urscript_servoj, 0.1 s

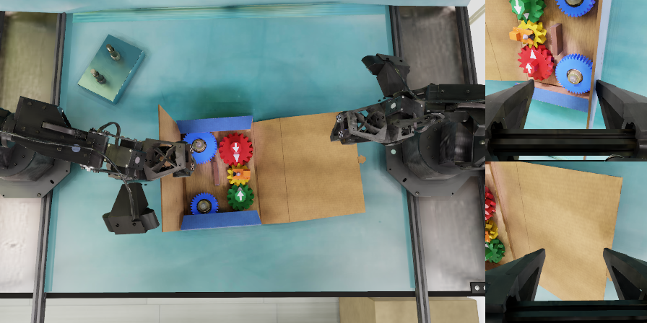R joints -10 -38 60 8 48 72, 16 -255 124, -3 36 -93, 6 -93 -36, 61. L joints -12 -9 26 8 52 71, -51 98 168, 4 -35 -94, -5 94 -35, 64. Camera -160 -29 823, 18 0 -98, 0 -100 0
servoj([-0.1722, -0.6711, 1.0427, 0.1348, 0.8326, 1.2589]) # right
rq_move(10) # right
servoj([-0.2019, -0.1525, 0.4601, 0.1388, 0.9076, 1.2463]) # left
rq_move(0) # left

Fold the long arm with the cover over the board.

rq_move(13) # right
servoj([-0.1801, -0.1030, 0.3840, 0.1291, 0.9051, 1.2641]) # left
